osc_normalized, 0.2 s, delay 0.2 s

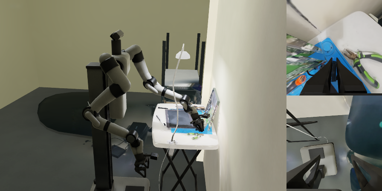R 232 -267 -90, 35 -5 -94, -13 -99 0, 89. L 617 91 18, 46 -29 -84, -60 -80 -5, 11. Base. Camera 305 -1558 876, -6 94 -34, 100 7 0

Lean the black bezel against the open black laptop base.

[0.000, 0.000, 0.000, 0.000, 0.000, 0.000, -0.97, 0.001, 0.018, -0.001, -0.046, 0.010, 0.196, 0.78, 0.000, 0.000, 0.000]
